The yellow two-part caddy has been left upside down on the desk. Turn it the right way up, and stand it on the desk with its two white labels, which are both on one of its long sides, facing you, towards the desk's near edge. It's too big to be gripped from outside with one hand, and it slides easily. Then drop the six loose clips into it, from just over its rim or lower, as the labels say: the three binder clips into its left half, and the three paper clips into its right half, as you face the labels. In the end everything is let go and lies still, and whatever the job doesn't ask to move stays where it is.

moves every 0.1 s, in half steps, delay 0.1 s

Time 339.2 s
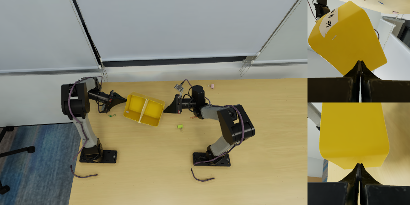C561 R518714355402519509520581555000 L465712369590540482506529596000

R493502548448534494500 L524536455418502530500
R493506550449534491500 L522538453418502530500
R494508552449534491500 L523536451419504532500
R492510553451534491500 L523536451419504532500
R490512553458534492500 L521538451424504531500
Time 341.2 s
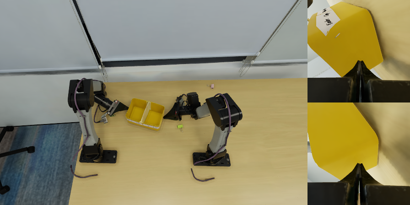C561 R520735354408538510535590473000 L465733366581544463475585546000

R484486546524508499500 L527504458488516500500
R484484546524508499500 L527504458487516498500
R486488556522510498500 L521504449488516502500
R488490565520512496500 L517506440489516504500
R485490572518510497500 L519506431490514502500
R482488577518508497500 L521504429492514502500
R476490566520510496500 L523504449493516505500
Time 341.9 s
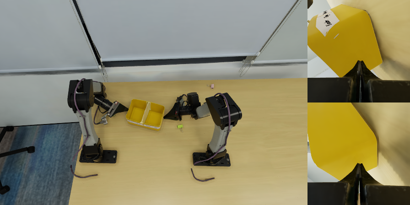C561 R520735355408538510534589471000 L465734363582544463474586545000

R470492546523514493500 L523506471493520507500
R479490549525516491500 L517504470492522510500
R488488555524520487500 L509502462490524512500
R502482555522516490500 L497496454488522511500
R516474554522514490500 L485490452487520509500
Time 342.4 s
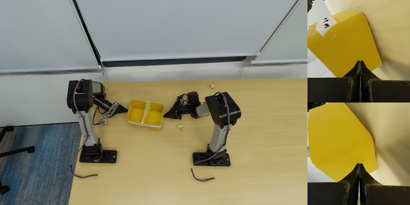C561 R520736358409540513535589471000 L464735362579547461473585546000

R527454554521512492500 L474468462507520507500
R536434552517510495500 L463448475527520505500
R547440554506522480500 L444450496559526509500
R552458547496532466500 L429456514580530513500
R552480539483540454540 L419480526591536519540
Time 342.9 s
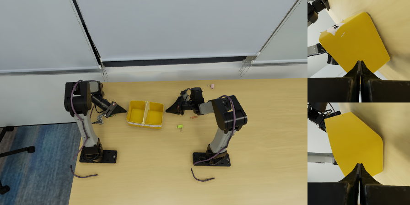C561 R524729364412543522537589475000 L461729360575554461476577560000

R556496536477546445540 L415500537597542526540
R560506535474550440527 L411512548601550536534
R563510533472550438500 L407514557602554542507
R563510529471548436500 L401514568600560552500
R562508527471548434500 L396512575595562559500
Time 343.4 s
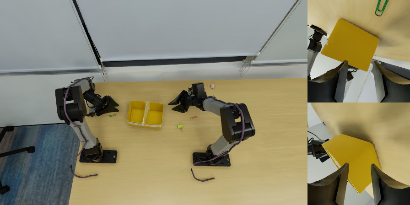C561 R531728370435568534552572455040 L449727365561576479489534593045

R566506524471546432500 L391510580586566567500
R571506521471544432500 L385508581581568574500
R575512518466542431500 L380504584568572581500
R580522511462540428500 L376500587561574586500
R580526505459536426500 L371496594548576593500
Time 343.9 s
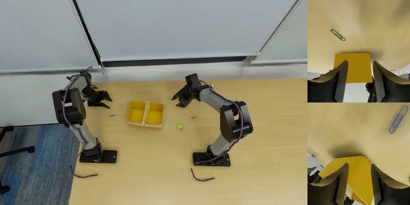C561 R537727377469589533560545434040 L434730375530595498524495597045

R583520498459534424500 L371498592535578595500
R585520496464528431500 L368506595523558579500
R586520494466522437500 L360520596514538561500
R577526485474516452500 L381534578510520543500
R564526486483510465500 L400538560510510531500
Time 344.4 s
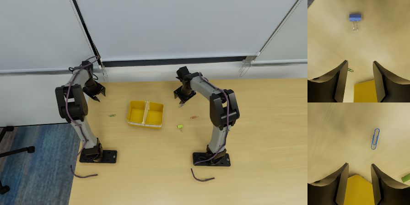C561 R545733382503598518559512420040 L420732388496600507561497579045

R554514484489508476500 L425520543513504526500
R544504485492506481500 L443506542514504522500
R540504484492506481500 L451496540516502521500
R538504485492504481500 L452496538514500520500
R540504484491504483500 L454496535514498520500
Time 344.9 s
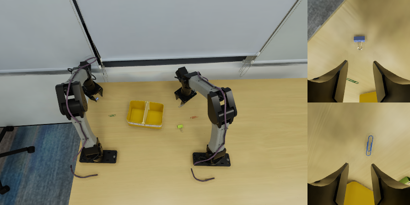C561 R547735382509598515558507419040 L414736390493599507565500576045

R540504484491506483500 L454496535514498520500
R538504485491504483500 L454496535514498520500
R537504483491504483500 L453496533514498518500
R537504483491504483500 L455496533512498518500
R537504483491504483500 L455496533512498518500
R537504483491504483500 L455496533512496518500
R537504483491504483500 L455496533512496518500
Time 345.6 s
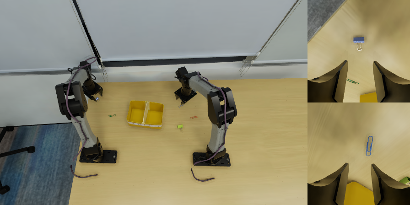C561 R547735382510598515558507419040 L414736390492599507565499576045

R534502485491504485500 L455496533512498518500
R526502489494504489500 L455496533514498518500
R517500493497502493500 L455496533512496518500
R509498496 L455496533512496518500
R507498497 L455496533512496518500
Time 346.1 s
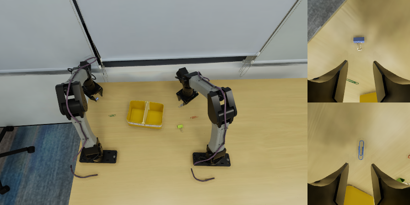C561 R551736380515598512557501418040 L414736390492599507565499576045

R506498497 L455496533512496518500
R506498497 L455496533512496518500
R504498497 L459494530511498516500
R504498497 L468496523509498513500
R504498499 L480496514506500509500
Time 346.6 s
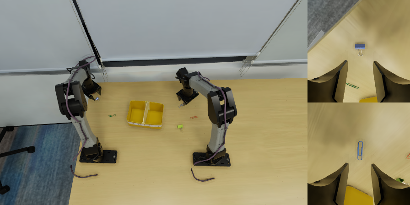C561 R551736380516598512557501418040 L411736393487599510564500577045

L489498508503500506500
L493500505
L493500505
L493498505
R504512501 L493514505
R505528505 L491528506
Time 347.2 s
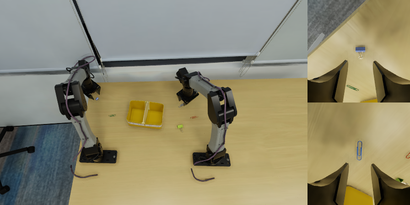C561 R551736380517598512557500418040 L410736393486598511564500577045

R505538505 L491538504
R501544506 L492544500
R498532511 L495536493
R495522515507500503500 L495530493
R493520518509500502500 L495526493
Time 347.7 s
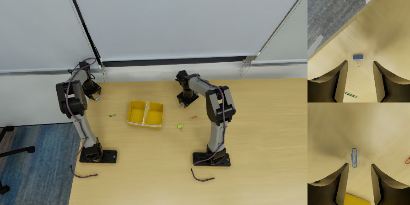C561 R553741378518598508556496418040 L409741395486598512564500577045

R495520515507500503500 L496526491
R496522513507500503500 L496528489
R496522509 L497530484
R497522507504500501500 L497530484
R497522507 L496530480494500503500
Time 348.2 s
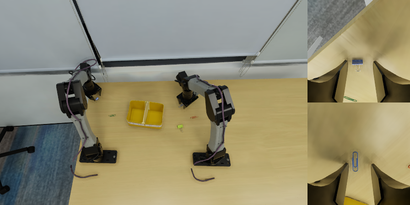C561 R553744378518598508556497418040 L409743395486598513564499577045

R498520509502500502500 L497526482494502501500
R496518509 L497526484494502501500
R496518509 L497526484494500503500
R496518509 L497524484494500503500
R496518509 L497524484494500503500
R496518509 L497526482494500501500
R496518509 L497524484494502501500
R496518509 L497524484494502501500
R496518509 L497524484494502501500
R496518509502500502461 L497524484494500503461
R496518509502500502460 L497524484494500503461
R499518504502500502481 L499526482494500501478
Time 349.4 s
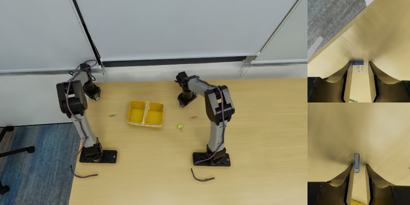C561 R553744379518598509556497417014 L409744395485598513564499577023

R498516502500500500492 L499526482492500502489
R498518502500500500492 L499526482492500502489
R498516502500498500492 L499526482494500501489
R497494507502498502492 L497502486
R496472511505500503492 L496478491498500502490
R494442509 L506442489
R489412508 L515406485
R472384501508490509492 L549384468504506497490
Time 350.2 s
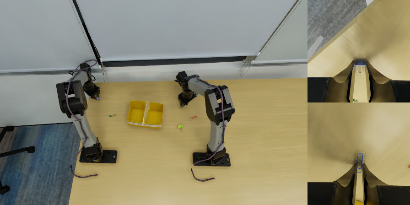C561 R553743379518598508556496417009 L409742395485598512564500577018

R457368488511484512492 L582374452507512493490
R440364473510476519492 L617384433508516488490
R419370461508468523492 L639410420502520481490
R403388451505464526492 L645434407495518476490
R397400442503464526492 L641444408493516475490
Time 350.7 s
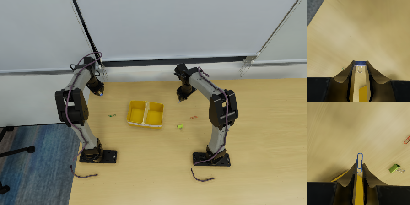C561 R546723378512598514563503422009 L424722389489597520571494570018

R388416438501464526492 L641444408493516473490
R384426437501464528492 L641440408493516473490
R378440436502464530492 L643448405491516473490
R376450436502464532492 L642456401487514474490
R376468438502466532492 L642478399483512477490
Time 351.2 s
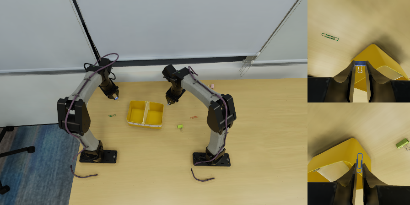C561 R527715367500599513577508437009 L451713376504598519580485558018

R375484445502470532492 L638496400484510479490
R397504463506480529492 L604524417487504484490
R419526479507488525492 L571544437491498487490
R446536492506494519492 L538544466498492490490
R458530502505498517492 L526536489504492489490
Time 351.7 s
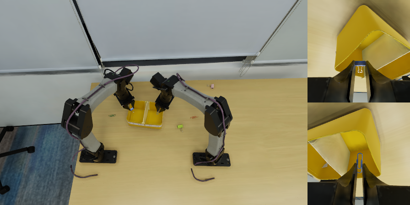C561 R512718356491599510585513449009 L472718361511599507584487552018

R458514506505498517492 L520514498506494489490
R460504506505496517492 L520502498506498491490
R464500501503496516492 L517494495504500491490
R467500498503496514492 L515494491502500491490
R469500496500496512492 L514494487501500494490
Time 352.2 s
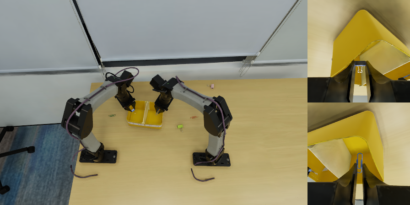C561 R511721357489599512584515448009 L473722362512599510582484555018

R471500495500496512492 L513494485501500494490
R471500495500496512492 L513494485501500494490
R471500495500496512492 L513494485501502494490
R471500495500496512492 L511494486501502494490
R471500495500496512492 L511494484501502494490
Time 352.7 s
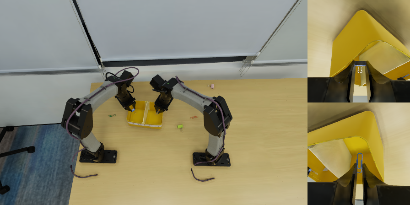C561 R511721357489599512584516448009 L473722363512599510582484555018

R475500495502496510492 L511494484501502494490
R481500498502496508492 L511494484501502494490
R490498500 L511494484501502494490
R494498501 L511494484499500494490
R496498501 L510492486501500494490
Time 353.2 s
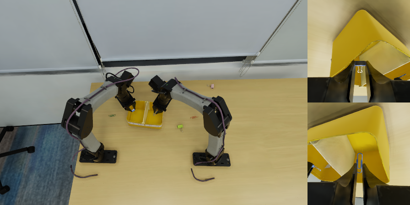C561 R508721357484598512584519450009 L473723362513599510582484555018

L509490492
L507490495
L507490497
L507492497
L507492497
L507492497
L506492497
L506492497
